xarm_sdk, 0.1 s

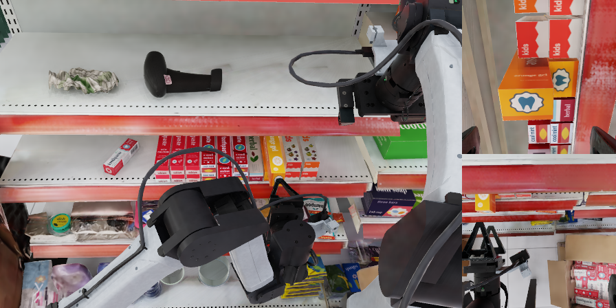R 274 -272 307, 47 -1 -88, -1 -100 1, 97. L 331 -154 47, 100 1 -1, -1 2 -100, 75. Camera -223 -16 702, 72 -4 -69, -4 -100 2
right.set_servo_cartesian([274.3, -272.5, 307.0, 179.6, -27.9, -0.2])
right.set_gripper_position(843)
left.set_servo_cartesian([331.3, -154.0, 47.0, -90.5, 1.2, -89.5])
left.set_gripper_position(645)

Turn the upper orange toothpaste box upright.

right.set_servo_cartesian([274.1, -272.4, 306.8, 179.6, -27.8, -0.2])
right.set_gripper_position(846)
left.set_servo_cartesian([347.2, -156.6, 48.2, -90.2, 0.9, -89.6])
left.set_gripper_position(651)
